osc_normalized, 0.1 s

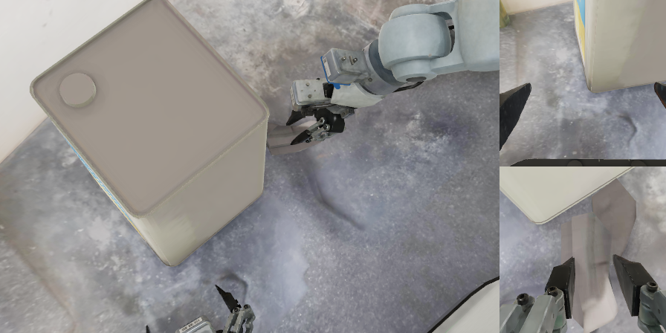R 422 -117 66, 25 44 -86, 86 -50 0, 35. L 291 206 221, 79 -13 -60, -16 -99 0, 101. Camera 155 203 1102, 24 -21 -95, -64 -76 0

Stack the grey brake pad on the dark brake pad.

[0.091, 0.004, -0.017, 0.001, 0.003, 0.005, 1.00, 0.000, 0.000, 0.000, 0.000, 0.000, 0.000, -1.00]
